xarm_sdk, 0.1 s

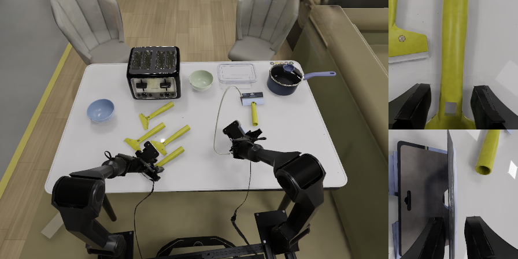R 389 -242 63, 58 -38 -72, 28 -74 61, 16. L 307 159 19, 31 -45 -84, -82 -57 0, 34. Camera -86 27 906, 54 -4 -84, -6 -100 0
right.set_servo_cartesian([389.2, -242.1, 63.0, 139.9, -18.8, 35.8])
right.set_gripper_position(164)
left.set_servo_cartesian([306.8, 158.9, 18.8, -179.8, -33.2, -55.6])
left.set_gripper_position(351)

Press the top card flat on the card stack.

right.set_servo_cartesian([389.6, -221.7, 84.2, 146.0, -20.9, 34.1])
right.set_gripper_position(168)
left.set_servo_cartesian([304.0, 154.8, 24.7, -180.6, -33.4, -56.7])
left.set_gripper_position(359)
